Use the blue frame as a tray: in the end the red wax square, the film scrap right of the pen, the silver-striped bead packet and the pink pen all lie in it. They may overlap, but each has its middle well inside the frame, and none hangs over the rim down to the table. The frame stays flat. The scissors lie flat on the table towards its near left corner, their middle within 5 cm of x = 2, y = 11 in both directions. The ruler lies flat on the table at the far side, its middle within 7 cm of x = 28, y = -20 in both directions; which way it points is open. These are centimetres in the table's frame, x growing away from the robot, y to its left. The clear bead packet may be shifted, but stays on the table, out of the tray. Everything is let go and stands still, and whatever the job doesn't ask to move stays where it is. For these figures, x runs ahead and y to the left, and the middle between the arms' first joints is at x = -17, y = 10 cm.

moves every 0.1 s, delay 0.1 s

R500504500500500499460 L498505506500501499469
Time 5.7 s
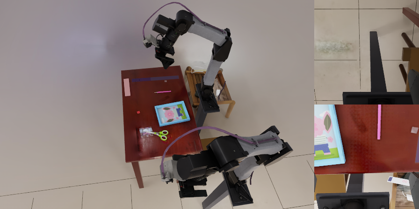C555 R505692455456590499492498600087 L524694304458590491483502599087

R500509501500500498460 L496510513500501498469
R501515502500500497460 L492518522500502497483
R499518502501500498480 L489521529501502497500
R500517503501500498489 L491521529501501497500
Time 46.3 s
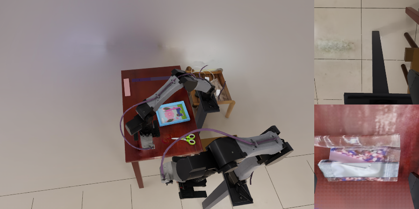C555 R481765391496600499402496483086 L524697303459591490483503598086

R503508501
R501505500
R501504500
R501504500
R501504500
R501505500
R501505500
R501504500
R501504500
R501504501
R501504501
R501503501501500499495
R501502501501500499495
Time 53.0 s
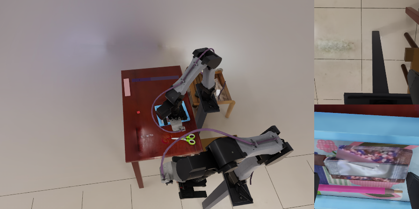C555 R516760417502600503403503476078 L524697303459591490483503598086

R448473497494497507492
R449485502496496505492
R452490505498495503492
R451489504498494503492
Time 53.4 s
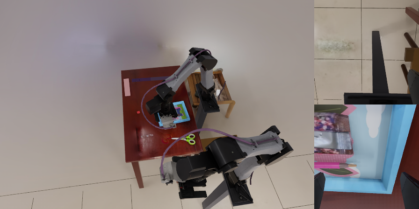C555 R503759418501600501403501475068 L524697303459591490483503598086

R449487503498494504492
R449487503498495504492
R449487504498495505492
R450487504498495505492
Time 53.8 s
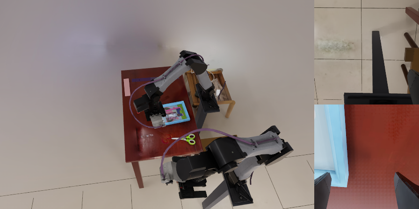C555 R488760419501600501404501472056 L524697303459591490483503598086

R464486503498496504492
R469490503498496504492
R472492502499497504492
R472494503499497504492
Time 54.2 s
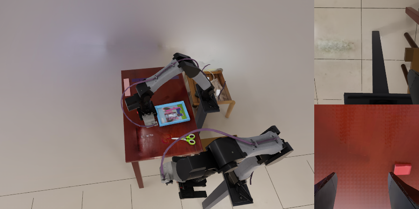C555 R477762420501600500405501469043 L524697303459591490483503598086

R475494503499498504492
R478491503499498504493
R482488502499499504500
R486489502499499504500
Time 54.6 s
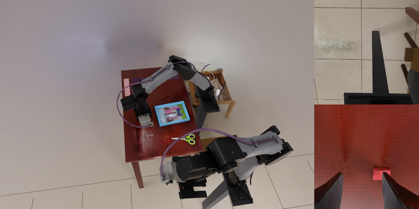C555 R473764421501600500405501468035 L524697303459591490483503598086

R489491502499499504500
R489493501499499504500
R490494502499500504500
R490496502499500504500
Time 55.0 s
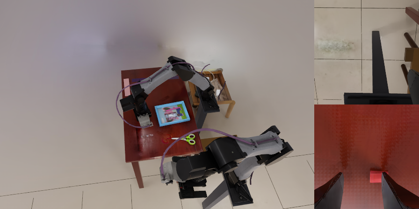C555 R473766421501600500406501467035 L524697303459591490483503598086

R490494502499500504500
R493494502
R494494502
R494494502
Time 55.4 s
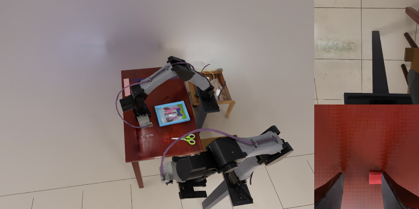C555 R472766421500600499406500467035 L524697303459591490483503598086

R494494502
R494494502
R494494502
R495494502
R496494501
R496494500
R497494500
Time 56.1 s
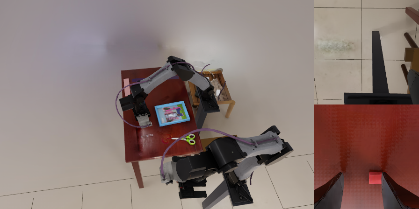C555 R471766422499600499406499467035 L524697303459591490483503598086

R497495500
R497495500
R497495499
R498495499
R499497500
R500497500
R500497500
R500497500
R500497500
R500497500
R500497500
R500498500
R500498500
R500498500
R500498500
R497498500
R495498501500501500500
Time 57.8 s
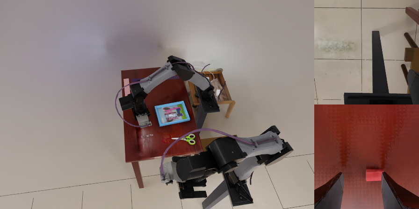C555 R470764421498600499406498467035 L524697303459591490483503598086

R492498501500502500500
R492500503
R496505504501502498500
R500511504501502497500
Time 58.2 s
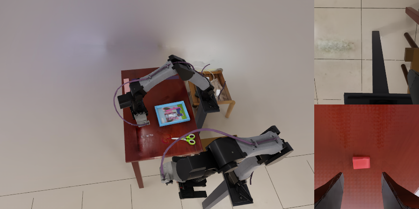C555 R467761421494600497406493468035 L524697303459591490483503598086

R503517504501502496500
R504521504501502495500
R505524504502502495500
R505526504502502495500
R506526504502501495500
R508527504502501494500
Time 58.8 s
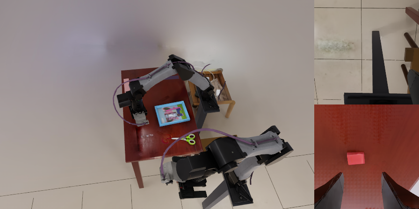C555 R466760421492600497406492468035 L524697303459591490483503598086

R509527505502502493495
R510527505502502493495
R510526505503501493495
R510527506503501493495
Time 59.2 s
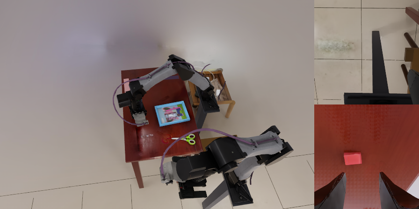C555 R466762421494600497406493468029 L524697303459591490483503598086

R509523505502501494495
R506514504501501496495
R502504502500501499495
R501502502500501499495
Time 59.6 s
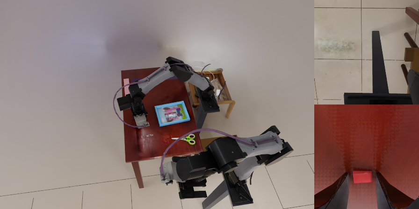C555 R467766422497600499405497468022 L524697303459591490483503598086

R502502501501501499495
R502502501501501499495
R501502501500501499495
R501502501500501499495
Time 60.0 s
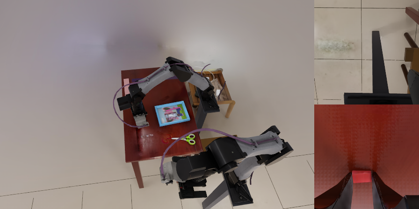C555 R467766422497600499405496468016 L524697303459591490483503598086

R502502501500501499495
R502502500500500499495
R502502501500500499495
R502498501500500499508
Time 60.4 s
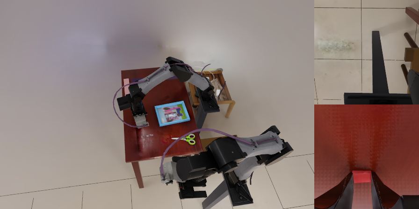C555 R467766422497600499405496468016 L524697303459591490483503598086

R502493500
R501486500
R499478499
R493474496499500503500
